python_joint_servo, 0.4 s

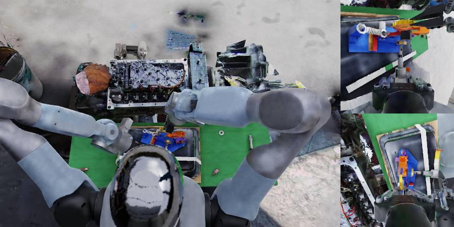R joints -95 -74 66 123 -68 27 13, 334 -7 689, 6 26 -96, -98 18 -1, 8. L joints 113 51 -50 -133 -153 14 8, 203 2 632, -17 -69 -71, -17 -69 71, 30. Camera -28 -38 1726, 38 1 -92, 6 -100 1
right.servo_j([-1.662, -1.286, 1.143, 2.141, -1.183, 0.463, 0.224])
right.gripper.move(0.008)
left.servo_j([1.971, 0.896, -0.875, -2.328, -2.668, 0.238, 0.135])
left.gripper.move(0.030)

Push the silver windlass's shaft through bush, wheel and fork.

right.servo_j([-1.678, -1.273, 1.149, 2.142, -1.187, 0.470, 0.208])
right.gripper.move(0.000)
left.gripper.move(0.000)
